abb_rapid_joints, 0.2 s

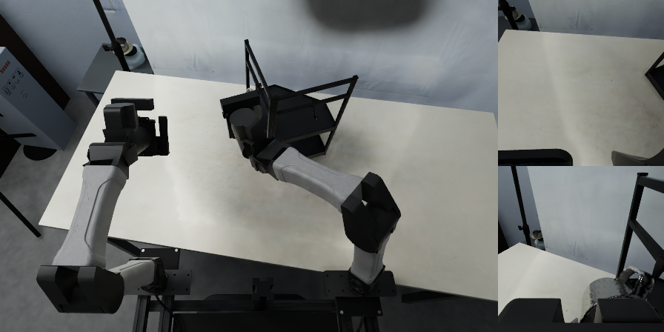R joints 47 108 85 8 28 8, 432 66 253, 92 31 -24, 32 -95 0, 4. L joints 0 73 72 -41 0 1, 338 291 248, 73 -1 -68, -2 -100 0, 73. Camera -96 7 952, 46 2 -89, 1 -100 -2
T_ROB_R: MoveAbsJ [47.1,108.1,84.6,7.8,27.7,7.8], vmax, fine, tool0;
T_ROB_R: g_MoveTo 4.4;
T_ROB_L: MoveAbsJ [-0.5,73.1,71.5,-41.3,0.4,0.9], vmax, fine, tool0;
T_ROB_L: g_MoveTo 73.0;

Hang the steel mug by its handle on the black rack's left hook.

T_ROB_R: MoveAbsJ [46.9,108.3,82.6,8.9,25.9,5.6], vmax, fine, tool0;
T_ROB_R: g_MoveTo 0.0;
